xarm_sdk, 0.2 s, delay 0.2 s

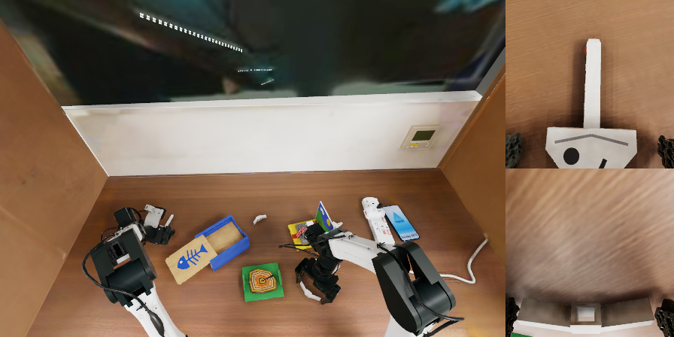R 218 -99 17, -25 24 -94, -69 -73 0, 87. L 451 460 16, 61 -18 -77, -29 -96 -1, 84. Camera -49 68 882, 69 2 -72, 0 -100 -3
right.set_servo_cartesian([218.1, -99.1, 17.1, 179.9, 20.2, -43.5])
right.set_gripper_position(847)
left.set_servo_cartesian([450.6, 460.0, 15.9, -179.4, -39.4, -17.2])
left.set_gripper_position(815)

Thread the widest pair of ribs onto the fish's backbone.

right.set_servo_cartesian([218.1, -99.0, 17.0, 179.9, 20.3, -43.6])
right.set_gripper_position(643)
left.set_servo_cartesian([449.8, 459.6, 15.3, -179.5, -39.3, -17.1])
left.set_gripper_position(427)
